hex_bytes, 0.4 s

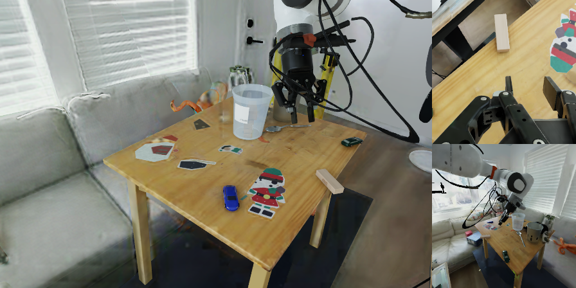R 218 304 625, 11 84 -54, -99 1 -17, 42. Camera 420, 0 52 85, 100 0 0

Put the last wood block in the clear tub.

8247749CB86396279D861
